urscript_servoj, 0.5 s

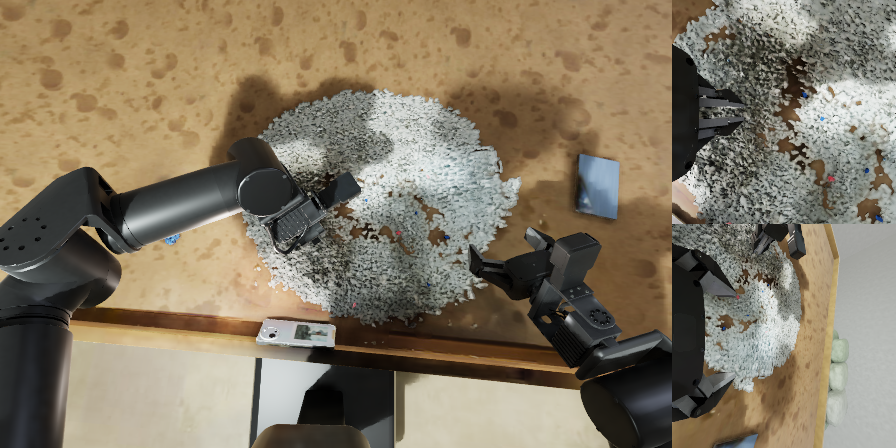R joints 42 -39 -34 -145 -54 53 1, 356 -322 164, 76 25 -60, 30 -95 -2, 107. L joints -68 21 -88 -86 106 72 38, 383 29 25, 6 -8 -99, -82 -58 0, 15. Camera 252 -27 762, 19 0 -98, 3 -100 1
servoj([0.7329, -0.6847, -0.5945, -2.5228, -0.9402, 0.9236, 0.0236]) # right
rq_move(0) # right
servoj([-1.1832, 0.3664, -1.5399, -1.4982, 1.8474, 1.2644, 0.6684]) # left
rq_move(219) # left

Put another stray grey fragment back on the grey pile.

servoj([-1.1869, 0.4059, -1.5353, -1.5454, 1.9275, 1.2705, 0.7417]) # left
rq_move(209) # left
